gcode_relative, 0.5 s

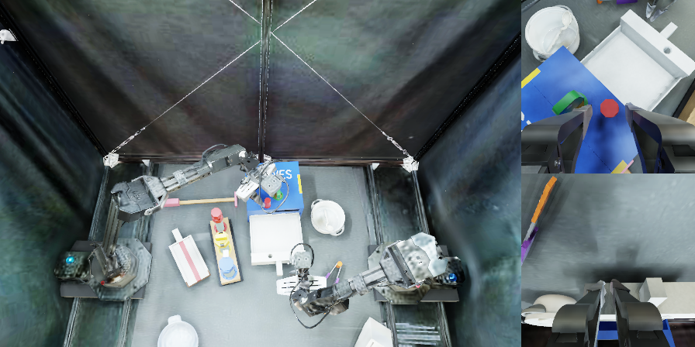R -8 -121 53, 57 5 -82, -7 100 1, 4. L 209 -19 161, -33 -41 -85, -76 65 -2, 37. Camera -223 13 1228, 44 -1 -90, 1 -100 2

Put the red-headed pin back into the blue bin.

T1 G91 G1 X0.0 Y0.0 Z0.0 A0.0 B0.0 C0.0 S3.7
T2 G91 G1 X-0.4 Y-0.3 Z0.4 A-0.1 B-0.2 C0.0 S36.4
